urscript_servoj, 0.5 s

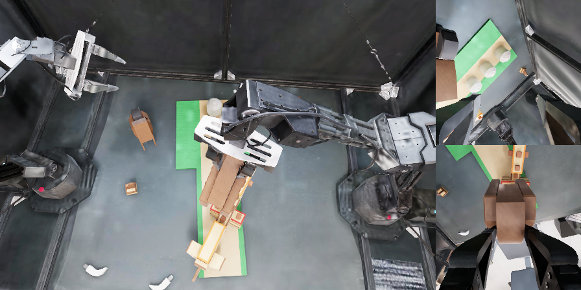R joints 5 18 -43 2 111 116, -45 -32 318, -5 6 -100, -35 -94 -4, 34. L joints 73 -40 41 -39 57 -64, 216 273 261, 31 -67 -67, 73 -28 62, 62. Camera -260 -17 867, 44 2 -90, 8 -100 1
servoj([0.0909, 0.3139, -0.7582, 0.0379, 1.9347, 2.0186]) # right
rq_move(117) # right
servoj([1.2683, -0.6933, 0.7186, -0.6789, 0.9967, -1.1228]) # left
rq_move(3) # left

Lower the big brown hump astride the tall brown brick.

servoj([0.1292, 0.3342, -0.6935, 0.0254, 1.9268, 2.0668]) # right
rq_move(255) # right
servoj([1.2711, -0.6933, 0.7182, -0.6789, 0.9977, -1.1209]) # left
